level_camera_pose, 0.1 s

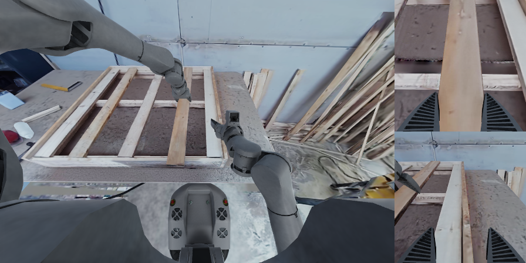R 134 471 414, 0 52 85, 100 1 0, 94. L -93 524 654, 1 86 51, 100 0 -2, 84. Base. Head 0 54. Camera 667, 0 81 59, 100 0 0
R533618354500552585600501500094 L477631413501586551600500498084 B500500500 E500500

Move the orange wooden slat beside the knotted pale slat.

R533618353500552585600501500094 L472630421501586551600500498054
